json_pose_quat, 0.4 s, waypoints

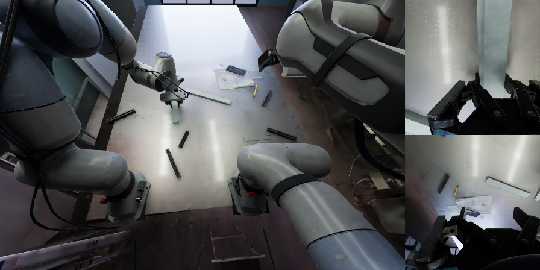R 351 -339 390, 47 0 -88, -1 100 0, 88. L 511 100 12, 0 1 -100, -10 100 1, 46. Camera -108 -42 704, 49 -5 -87, -4 -100 3
{"right": {"position": [0.351, -0.339, 0.390], "rotation": [0.244, -0.003, 0.970, 0.001], "gripper": 0.088}, "left": {"position": [0.511, 0.100, 0.012], "rotation": [0.001, 0.049, -0.999, -0.003], "gripper": 0.046}}

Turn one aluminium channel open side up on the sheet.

{"right": {"position": [0.372, -0.320, 0.379], "rotation": [0.229, -0.001, 0.972, 0.059]}, "left": {"position": [0.503, 0.094, 0.085], "rotation": [0.002, 0.048, -0.999, 0.000], "gripper": 0.005}}
